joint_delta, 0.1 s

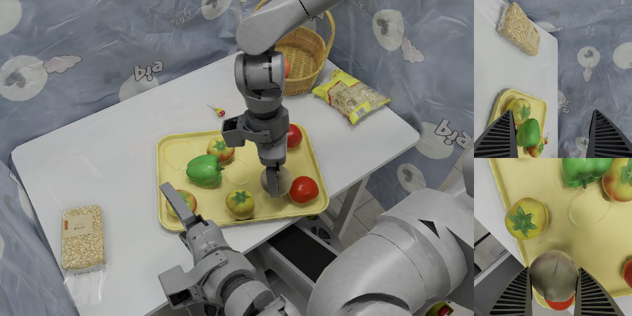R joints 31 0 -131 -87 160 -61 -30, 361 -13 86, -10 -13 -99, 76 -64 1, 74. L joints 154 -17 -12 -163 -97 22 25, 361 248 185, 93 -3 -38, 38 0 93, 119. Camera -46 379 906, 50 -34 -80, -56 -83 0

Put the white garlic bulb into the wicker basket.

R503489504505488483510495
